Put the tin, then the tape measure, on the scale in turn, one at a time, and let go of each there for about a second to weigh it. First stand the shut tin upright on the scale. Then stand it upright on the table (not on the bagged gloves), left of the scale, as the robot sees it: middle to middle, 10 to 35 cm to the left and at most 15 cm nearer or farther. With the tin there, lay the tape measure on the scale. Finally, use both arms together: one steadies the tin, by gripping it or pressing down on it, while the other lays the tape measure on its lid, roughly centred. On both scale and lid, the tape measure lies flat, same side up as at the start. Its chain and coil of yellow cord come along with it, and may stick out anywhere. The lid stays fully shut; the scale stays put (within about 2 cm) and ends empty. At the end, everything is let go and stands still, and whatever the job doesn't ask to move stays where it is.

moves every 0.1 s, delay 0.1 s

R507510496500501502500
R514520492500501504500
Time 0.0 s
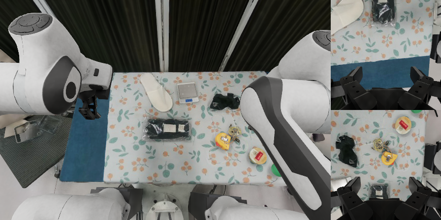C566 R567640302501600500494500400085e557556184 L441639313502600502493502400085e433556194

R528539484500502508500
R539556478501503511500
R546567473501503513500
R548573470502504513500
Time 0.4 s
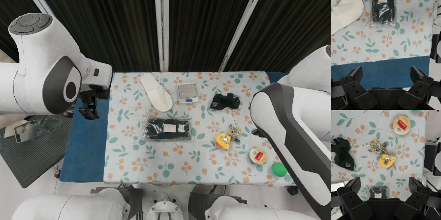C566 R576651298492600501490500400085e558556185 L441639313502600502493502400085e433556194

R548574471502503513500
R547574471501503513500
R548573472501503513500
R548574473500503513500
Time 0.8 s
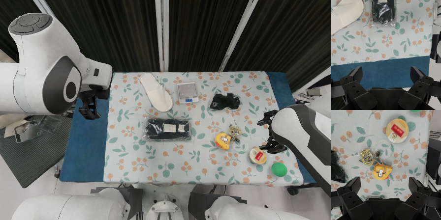C566 R589671289478597505486501401085e562554191 L441639313502600502493502400085e433556194

R549574473500503513500
R549574473500503512500
R544566477499503509500
R540556482497501507500
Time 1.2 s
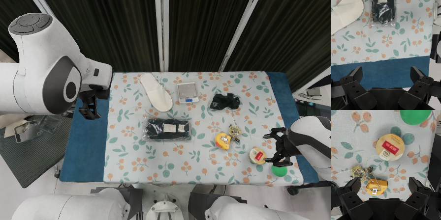C566 R601689281464593511480504402085e570550207 L441639313502600502493502400085e433556194

R530539490496499503500
R521525495496498500500
R512514499496498498500
R506507501498498499500
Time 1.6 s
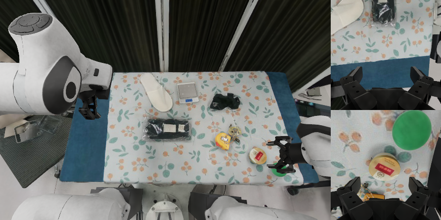C566 R607697278461592509479501402085e575549223 L441639313502600502493502400085e433556194

R503504501
R502504500
R502504499
R501503499
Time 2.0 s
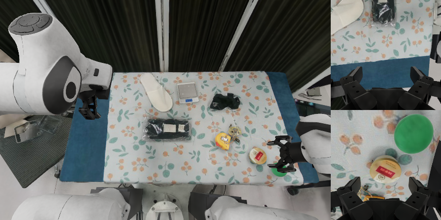C566 R608698279461592508480500402085e575549226 L441639313502600502493502400085e433556194

R501502499
hold
hold
hold
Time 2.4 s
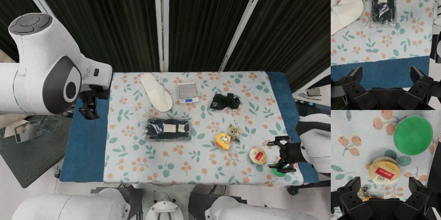C566 R608699279461592507481499402085e575549228 L441639313502600502493502400085e433556194

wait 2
R495512501
R490524501
R487533500
R486539496497499499500
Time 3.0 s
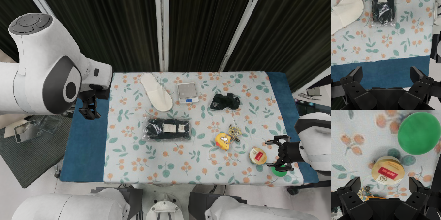C566 R607702281460591511479503402085e575550233 L441639313502600502493502400085e433556194

R487535494496498498500
R490529495496498498500
R493521497497498499500
R495514500
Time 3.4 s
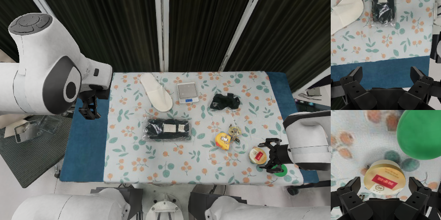C566 R603711279462592508480501402085e574553245 L441639313502600502493502400085e433556194

R497508501
R499505502
R499502502
R498501502
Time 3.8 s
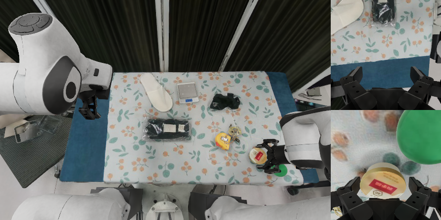C566 R603713279462592508481500402085e574554249 L441639313502600502493502400085e433556194

R498501502
R497501501
R498501501
hold
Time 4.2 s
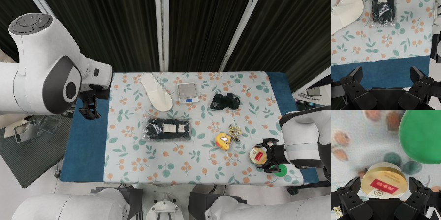C566 R602713280462592507481500402085e574554250 L441639313502600502493502400085e433556194

hold
hold
hold
hold
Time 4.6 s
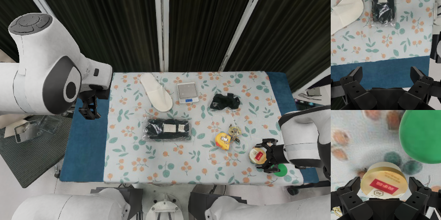C566 R602713279462592507481500402085e574554250 L441639313502600502493502400085e433556194

hold
hold
hold
R499500500500500500460
R499500500500500500460
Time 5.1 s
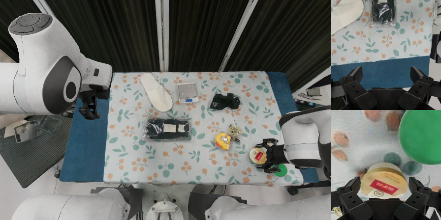C566 R602713280462592507481500402081e574554250 L441639313502600502493502400085e433556194

R499500500500500500460
R499500500500500500460
R499500500500500500460
R499500500500500500460
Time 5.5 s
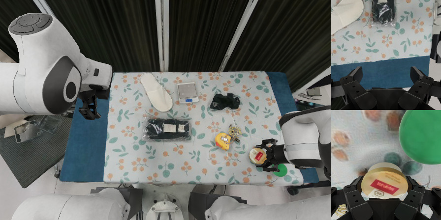C566 R603713280462592508481500402072e574554250 L441639313502600502493502400085e433556194

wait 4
R499490500
R499481500
R490462510
R479444523
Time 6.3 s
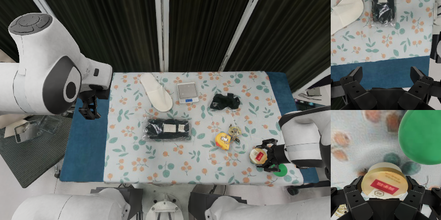C566 R604711279462593504483497402072e574553245 L441639313502600502493502400085e433556194

R457448544503502501490
R437457559505503503490
R425473566504502504490
R423488565
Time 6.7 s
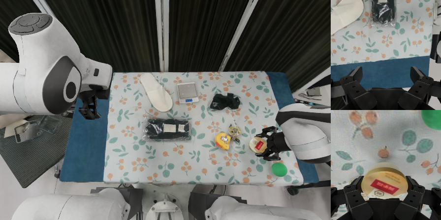C566 R593698295462592508481501402072e572549233 L441639313502600502493502400085e433556194

R427497565 L509507507500500496500
R435502567 L518514514499500493500
R440504569498501498490 L534528527499499486500
R443506571498501498490 L548540538498499480500
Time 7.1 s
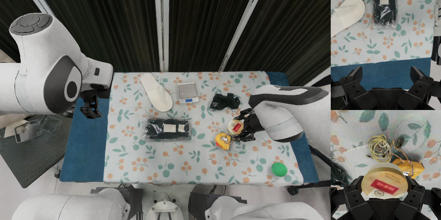C566 R571696314460591509482502402072e566550239 L444640316506600503494503400085e432554198

R444507572498502498490 L556549545497499477500
R444507573498502498490 L558554549496500476500
R444506574498502498490 L558554552496500476500
R443506575498502498490 L558553554496500476500
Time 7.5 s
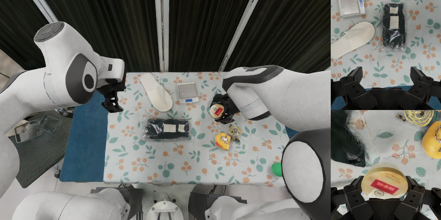C566 R556696331461591508482501402072e558553250 L459651325527596502496503400085e431550212

R442505576 L557552556497499476500
R441505577 L557552557498499477500
R444510572 L556553558499499477500
R449514567 L556554559499499477500
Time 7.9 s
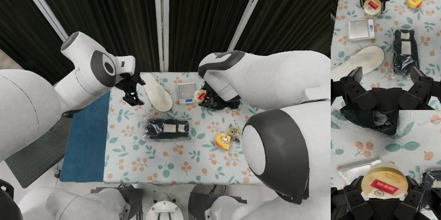C566 R536697355462592509482502402072e549561264 L479666340554584500499501400085e436549241

R463522551 L556555560500499477500
R476528538 L557555560500500477500
R488527523 L559555559500500477500
R495523515 L560554558500500476500
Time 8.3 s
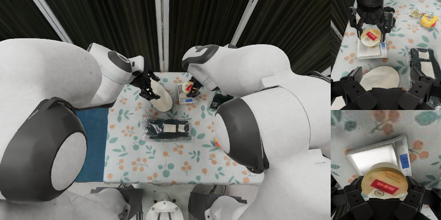C566 R526704366462592507482501402072e543569273 L495680354571570501501500400085e445557265

R499515510 L553547551500500479500
R500508509 L543540545501500481500
R500501509 L527526532501500487500
R501500507 L516513522501500491500
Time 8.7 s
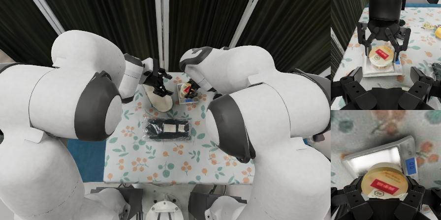C566 R526709367462592507481499402072e542573277 L508693365582557501502499400085e450568282

R501500506 L508503514501500495500
R501500505 L505498509502500496500
R501500505 L504497505501500497500
R501500505 L504498503501500497500
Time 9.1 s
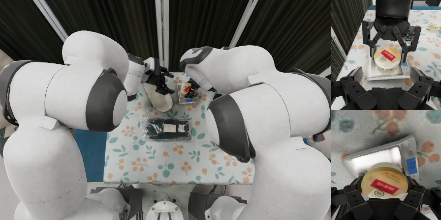C566 R526709367462592507480499402072e542573277 L509694368583555501502499400085e451572286

R501500505 L503500501
R501500504 L502501501
R500500502 L501502500
L500502500
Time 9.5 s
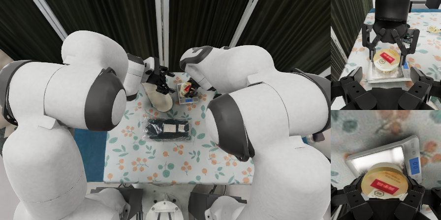C566 R526709368462592508480500402072e542573277 L510693368585553501502500400085e450573287

hold
hold
hold
hold
R500500499500500501514
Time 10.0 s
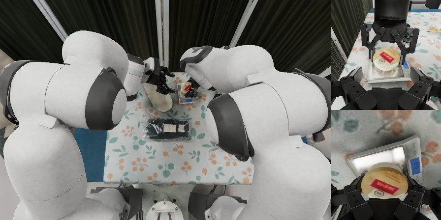C566 R526709369462592508480500402072e542573277 L510694368585553501502500400085e450573287

R500500499500500501513
R500500499500500500513
R500500499500500500507
hold
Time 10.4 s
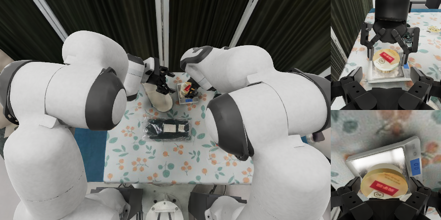C566 R526709368462592507481500402085e542574277 L510694368585553501502500400085e450573287

R500497500
R500497500
R500497500
R500497500
R500497500
R500498500
R500498500
R500498499
R503490499
R507483498
R516464495
R524448490
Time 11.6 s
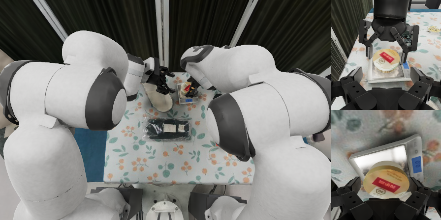C566 R527706370461592509481502402085e543571275 L510694368585553501502500400085e450573287

R535448469498503500500
R542452449497507501500
R544473427496511501500 L510508500
R543491412496513501500 L521516500
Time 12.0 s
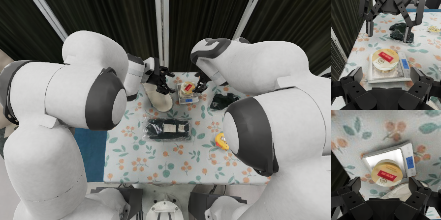C566 R536693366461591512478503403085e548564268 L510694368585553501502500400085e451573287

R541503406497514500500 L533527501
R539509406498514500500 L543537504
R538509407500514500500 L541539506
R539507410500514501500 L536536508
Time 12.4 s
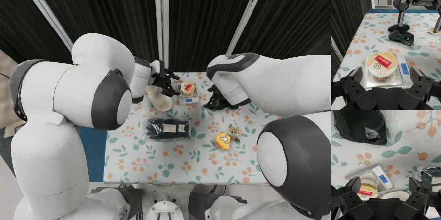C566 R548694343462592514465499406085e555555255 L518698366585552500501499400085e453576289

R539506412501514501500 L526528510
R539505413501514501500 L518521511
R538504415502513501500 L512516510
R537504416502513501500 L510513509
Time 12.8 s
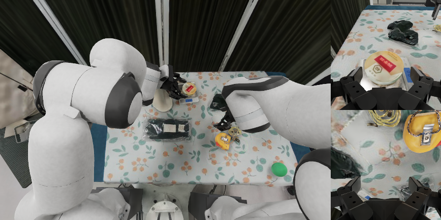C566 R560698320464592518452499412085e561551242 L526705366585552500501498400085e457581292

R531503428502511501500 L507510508
R524501440502510502500 L505509507
R513499462502506501500 L504507507
R505497479502504501500 L503507506
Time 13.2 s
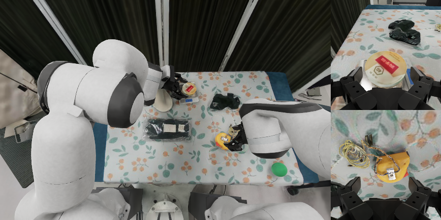C566 R570700300466591522442499418085e567548230 L528706367585552500501498400085e458583293

R501497491 L503507506
R500498495 L503507505
R501500496 L503506504
R501501495 L502505503
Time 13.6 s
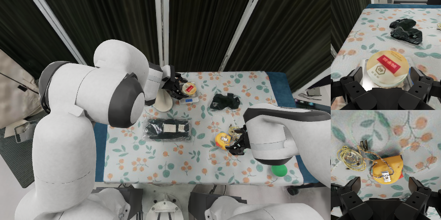C566 R570699297465591525441499419085e568548225 L528707368585553501502499400085e458584294

R501501495 L501502502
R500500496
hold
hold
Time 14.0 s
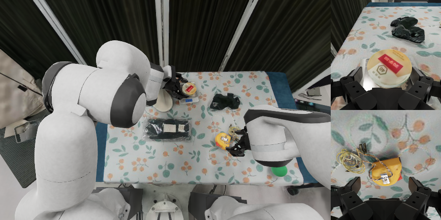C566 R571699296466591525440499420085e568548225 L529708369584554501502500400085e459584294

hold
hold
hold
hold
